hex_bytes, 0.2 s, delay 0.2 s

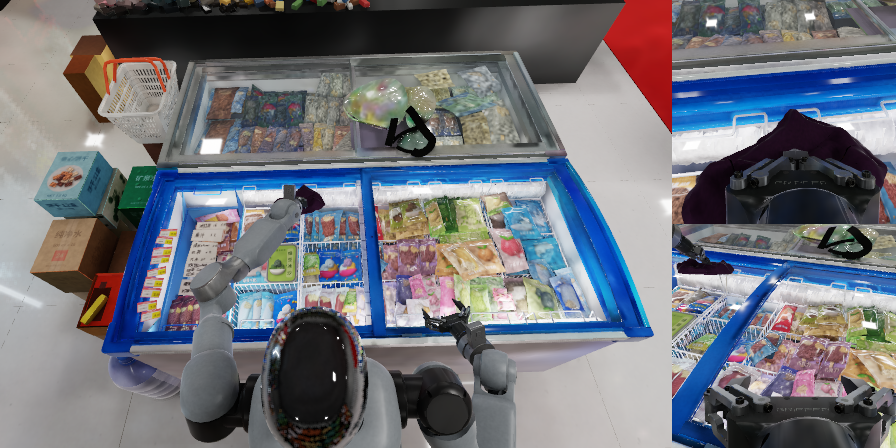R 303 1117 399, -23 57 79, 95 -2 30, 102. L -171 1216 894, 6 68 73, 100 1 -9, 0. Camera 1480, -1 85 53, 100 2 0

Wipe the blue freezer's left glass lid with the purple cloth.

80080080080080080000073D8DB70B7D27C0836FFF
